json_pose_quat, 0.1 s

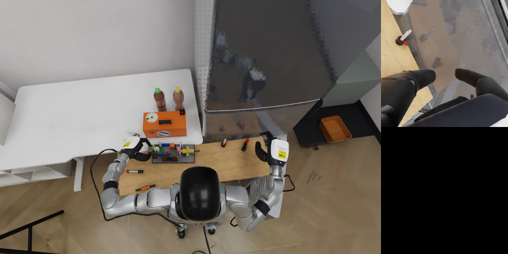R 283 -313 222, 77 39 -51, 64 -35 69, 30, tips -19 101 188, -19 144 196, -18 101 111, -38 101 107, -57 105 101. L 300 239 83, 10 -70 -70, 99 6 9, 29, tips 10 99 190, 12 144 195, 12 102 112, 31 108 109, 50 113 101. Camera -112 24 1120, 46 -1 -89, -3 -100 -1
{"right": {"position": [0.283, -0.313, 0.222], "rotation": [0.114, 0.666, 0.560, 0.480], "gripper": 0.030, "thumb": [-0.019, 0.101, 0.188], "index": [-0.019, 0.144, 0.196], "middle": [-0.018, 0.101, 0.111], "ring": [-0.038, 0.101, 0.107], "little": [-0.057, 0.105, 0.101]}, "left": {"position": [0.300, 0.239, 0.083], "rotation": [0.305, 0.646, 0.659, -0.234], "gripper": 0.029, "thumb": [0.010, 0.099, 0.190], "index": [0.012, 0.144, 0.195], "middle": [0.012, 0.102, 0.112], "ring": [0.031, 0.108, 0.109], "little": [0.050, 0.113, 0.101]}}

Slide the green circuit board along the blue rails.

{"right": {"rotation": [0.113, 0.666, 0.560, 0.480], "gripper": 0.035}, "left": {"position": [0.300, 0.231, 0.084], "rotation": [0.308, 0.655, 0.648, -0.238], "gripper": 0.000, "thumb": [0.010, 0.099, 0.191], "index": [0.012, 0.143, 0.195]}}
